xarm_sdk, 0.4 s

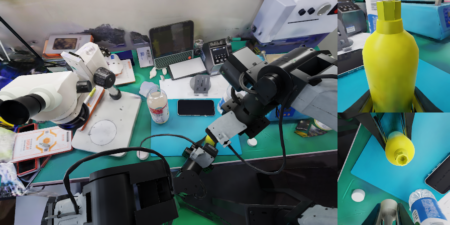R 246 -144 150, 1 0 -100, 78 62 1, 16. L 227 -100 41, 82 -57 -10, -57 -82 -1, 35. Camera 78 31 596, 42 2 -91, 4 -100 -1
right.set_servo_cartesian([245.8, -144.3, 149.8, 179.3, 0.3, 128.5])
right.set_gripper_position(137)
left.set_servo_cartesian([227.0, -99.9, 41.4, -175.2, -84.0, -39.7])
left.set_gripper_position(303)

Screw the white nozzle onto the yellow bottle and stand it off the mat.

right.set_servo_cartesian([236.3, -118.3, 159.8, 180.1, -0.1, 128.9])
right.set_gripper_position(103)
left.set_servo_cartesian([227.0, -99.8, 41.4, -175.1, -84.0, -39.7])
left.set_gripper_position(262)
